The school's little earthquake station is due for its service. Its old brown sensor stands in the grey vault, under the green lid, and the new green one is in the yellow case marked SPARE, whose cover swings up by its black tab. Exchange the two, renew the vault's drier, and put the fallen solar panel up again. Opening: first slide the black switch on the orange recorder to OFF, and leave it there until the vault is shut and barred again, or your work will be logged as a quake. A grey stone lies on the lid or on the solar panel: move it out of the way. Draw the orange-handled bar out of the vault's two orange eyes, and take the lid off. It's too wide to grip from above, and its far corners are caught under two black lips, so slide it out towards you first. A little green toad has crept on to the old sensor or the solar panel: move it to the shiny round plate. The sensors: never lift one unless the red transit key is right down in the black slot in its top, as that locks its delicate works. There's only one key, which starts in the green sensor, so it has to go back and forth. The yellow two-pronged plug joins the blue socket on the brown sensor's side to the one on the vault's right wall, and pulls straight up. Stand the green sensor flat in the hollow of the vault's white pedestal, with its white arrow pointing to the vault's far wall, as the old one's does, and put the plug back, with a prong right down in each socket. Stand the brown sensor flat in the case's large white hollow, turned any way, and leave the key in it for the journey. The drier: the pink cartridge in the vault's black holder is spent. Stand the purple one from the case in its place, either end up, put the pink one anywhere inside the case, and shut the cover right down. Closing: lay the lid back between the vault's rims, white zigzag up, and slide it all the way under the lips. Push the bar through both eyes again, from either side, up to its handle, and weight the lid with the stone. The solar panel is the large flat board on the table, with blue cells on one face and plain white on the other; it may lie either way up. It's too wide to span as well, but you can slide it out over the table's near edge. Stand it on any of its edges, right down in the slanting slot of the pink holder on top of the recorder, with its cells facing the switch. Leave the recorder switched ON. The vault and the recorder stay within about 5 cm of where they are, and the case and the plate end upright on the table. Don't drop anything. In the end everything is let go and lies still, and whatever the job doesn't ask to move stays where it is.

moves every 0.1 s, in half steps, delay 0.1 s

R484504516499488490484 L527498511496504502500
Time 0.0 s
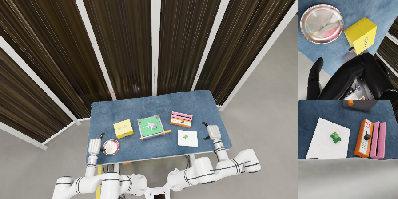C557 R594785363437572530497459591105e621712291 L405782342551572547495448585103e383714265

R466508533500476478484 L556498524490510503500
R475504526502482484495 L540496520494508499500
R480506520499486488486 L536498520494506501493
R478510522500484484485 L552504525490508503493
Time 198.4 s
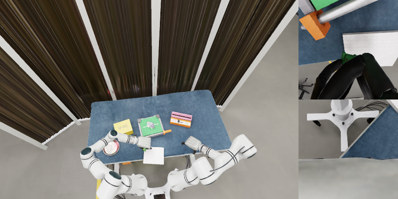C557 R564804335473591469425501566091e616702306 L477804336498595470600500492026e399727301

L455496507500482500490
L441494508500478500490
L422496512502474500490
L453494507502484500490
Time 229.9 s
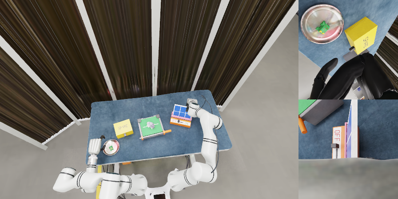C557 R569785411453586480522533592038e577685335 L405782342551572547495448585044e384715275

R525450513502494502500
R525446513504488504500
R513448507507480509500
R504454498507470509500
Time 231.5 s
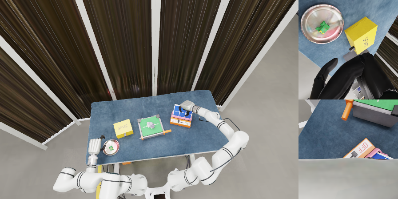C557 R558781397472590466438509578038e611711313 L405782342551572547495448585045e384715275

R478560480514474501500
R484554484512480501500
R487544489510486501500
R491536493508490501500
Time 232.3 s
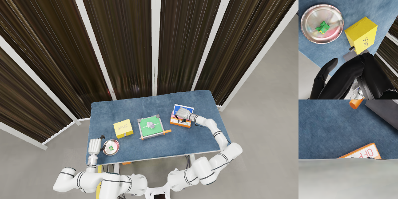C557 R554797393482595476422501562038e608734307 L405782342551572547495448585045e384715275

R498514498504496498500
R500516500504496496500
R500516500504496498500
R500512498
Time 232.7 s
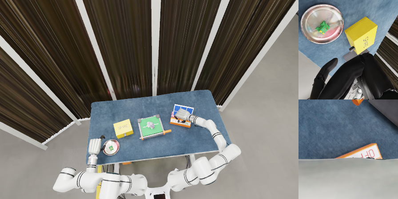C557 R554800393485597479419501559038e607737306 L405782342551572547495448585045e384715275

R500506498
hold
hold
hold
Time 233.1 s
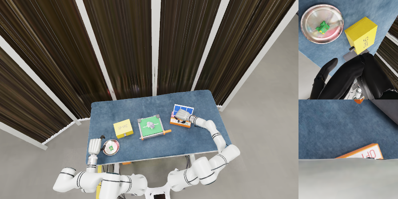C557 R554801393485597479419500559038e606739306 L405782342551572547495448585045e384715275

hold
R498518500
R498536500
R507534495
R515524493
R527512493
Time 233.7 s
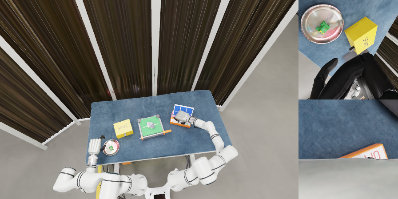C557 R555806393485597479419500559039e604741305 L405782342551572547495448585045e384715275

R529506491
R523502494
R521500496
R523500496
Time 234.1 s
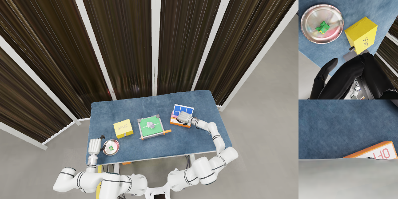C557 R559807391484596479419500559039e605742304 L405782342551572547495448585045e384715275

R524500497
R520500498
R520500498
R520500498
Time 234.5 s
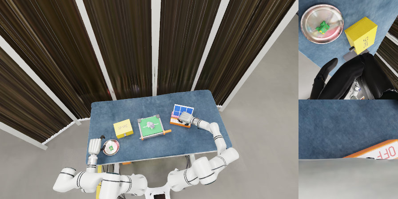C557 R562807390484596479419500559039e605742303 L405782342551572547495448585045e384715275

R520500498
R516500500
R512500501
R508500501
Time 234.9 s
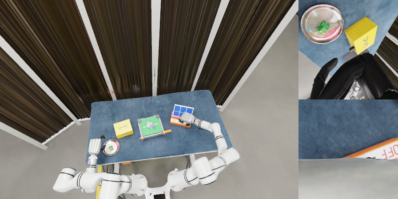C557 R563807390484596478419500559039e606742303 L405782342551572547495448585045e384715275

R508500501
R508500501
R508500501
R508500501
R506500503
R506502503
R504502502
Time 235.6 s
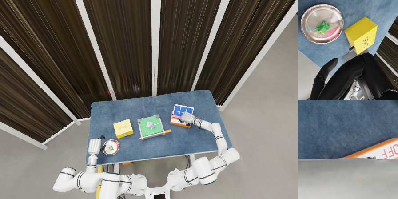C557 R564807390484596479419500559040e607741302 L405782342551572547495448585045e384715275

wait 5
R500482498500502500500
R498464496502504500500
R514458479505510507511
R528464459505516515511
R531470455502516516507
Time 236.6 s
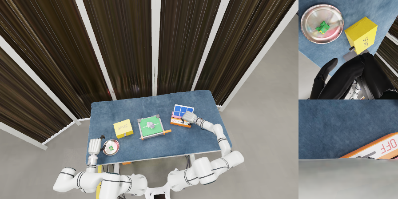C557 R570800387480596483425496566046e610740294 L405782342551572547495448585045e384715275

R529468457504516517514
R531466453504516519514
R535468449504518521508
R531468449506518521509
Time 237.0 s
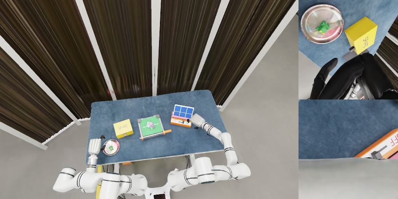C557 R580795378469594489436487576057e612740279 L405782342551572547495448585045e384715275

R531468449506518521509
R527470455506516519506
R513478471505510513500
R504480476503506512500
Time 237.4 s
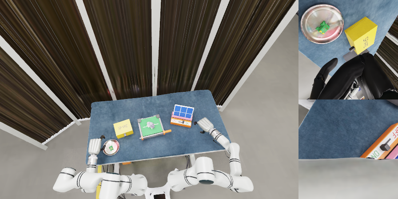C557 R588790370460591497448479583062e611741265 L405782342551572547495448585045e384715275

R504478476503506512500
R506480477503508510500
R500482482503506510500
R497484488503504510500
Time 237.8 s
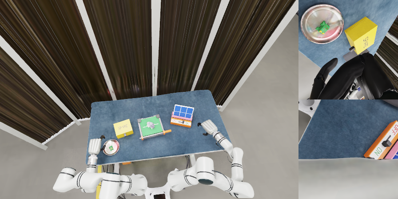C557 R592788366455589501455476586062e609741260 L405782342551572547495448585045e384715275

R495486489503502508500
R493488489503500508500
R493486491503500508500
R495486491503502508500
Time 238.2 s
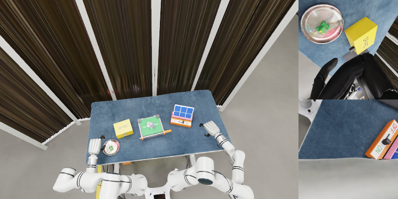C557 R595787363453588504459474587062e608742257 L405782342551572547495448585045e384715275

R493486491503502508500
R486490495503498506500
R484490498504496504500
R484492500502496504500
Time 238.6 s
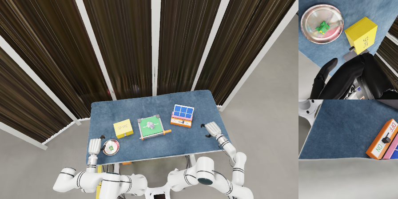C557 R596786362452588505460473587063e607742255 L405782342551572547495448585045e384715275

R484492500
R484492500
R484492500
R488494501
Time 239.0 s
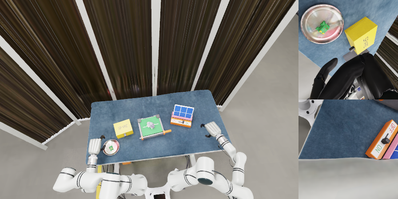C557 R595785362451587505459472587063e607742256 L405782342551572547495448585045e384715275

R492496501
R494498499
hold
hold
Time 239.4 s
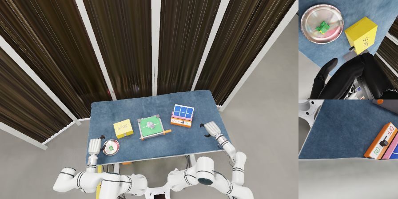C557 R594785363450587505459472587063e607742256 L405782342551572547495448585045e384715275

hold
hold
hold
hold
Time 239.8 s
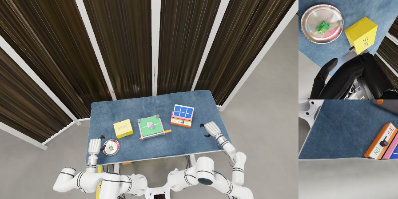C557 R594785363450587505459472587063e607742256 L405782342551572547495448585045e384715275

hold
hold
hold
hold
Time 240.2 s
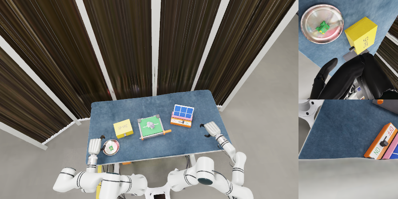C557 R594785362450587505459472587063e607742256 L405782342551572547495448585045e384715275

hold
hold
hold
hold
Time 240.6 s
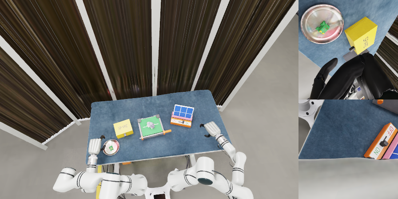C557 R594785362450587505459472587063e607742256 L405782342551572547495448585045e384715275

done
